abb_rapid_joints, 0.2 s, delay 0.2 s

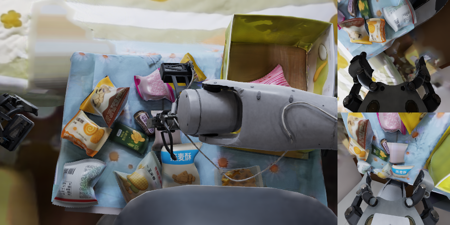R joints 3 -69 -20 -103 58 56 16, 321 29 147, 4 25 -97, 13 -96 -24, 120. L joints -49 -31 87 -96 93 -36 45, 269 376 173, -24 -41 -88, -87 50 1, 120. Camera 198 33 1054, 16 1 -99, 7 -100 0
T_ROB_R: MoveAbsJ [3.0,-69.4,-19.7,-102.7,58.5,55.7,16.0], vmax, fine, tool0;
T_ROB_R: g_MoveTo 120.3;
T_ROB_L: MoveAbsJ [-48.6,-30.6,86.5,-95.7,92.6,-35.7,45.3], vmax, fine, tool0;
T_ROB_L: g_MoveTo 119.9;

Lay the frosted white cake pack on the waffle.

T_ROB_R: MoveAbsJ [0.3,-72.1,-23.3,-98.4,60.6,52.0,12.3], vmax, fine, tool0;
T_ROB_R: g_MoveTo 120.6;
T_ROB_L: g_MoveTo 120.6;
